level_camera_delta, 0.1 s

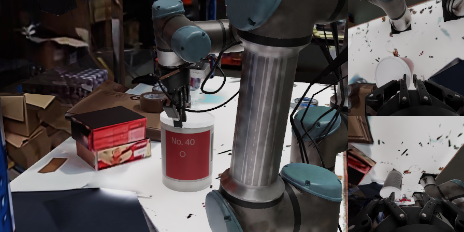R 184 373 1540, -9 76 -64, 99 0 -15, 87. L 15 458 1289, 10 97 22, -36 24 -90, 24. Camera 670, 0 33 94, 100 0 0

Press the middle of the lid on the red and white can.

R500500500500500500501 L499473511497500502476
